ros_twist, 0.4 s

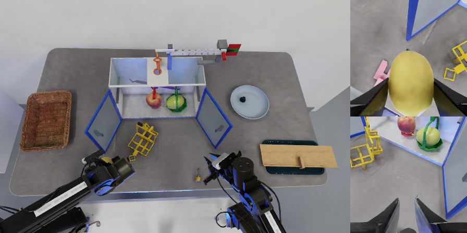R 214 -192 182, 66 46 -59, 57 -82 0, 19. L 192 191 147, 45 22 -86, 51 -86 5, 51. Camera 7 -18 1002, 42 -6 -91, -3 -100 5

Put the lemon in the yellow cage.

right_twist: {linear: {x: 0.000, y: 0.000, z: 0.000}, angular: {x: 0.00, y: 0.00, z: 0.00}}
right_gripper: {position: 0.019}
left_twist: {linear: {x: 0.167, y: -0.167, z: -0.055}, angular: {x: 0.05, y: 0.03, z: 0.35}}
left_gripper: {position: 0.040}
